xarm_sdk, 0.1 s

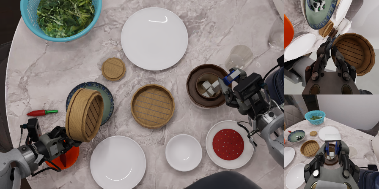R 350 -300 237, 96 14 -26, 16 -99 3, 34. L 419 119 151, 12 -90 -41, 56 -28 78, 5. Camera 225 19 1153, 20 -10 -98, -46 -89 0
right.set_servo_cartesian([349.9, -300.1, 236.6, 172.5, -74.9, 16.1])
right.set_gripper_position(243)
left.set_servo_cartesian([419.4, 118.9, 150.9, 117.7, 28.3, 21.7])
left.set_gripper_position(35)

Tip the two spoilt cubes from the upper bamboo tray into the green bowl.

right.set_servo_cartesian([374.6, -285.9, 245.2, 174.1, -71.8, 13.7])
right.set_gripper_position(154)
left.set_servo_cartesian([419.6, 118.9, 151.0, 117.8, 28.2, 21.7])
left.set_gripper_position(0)
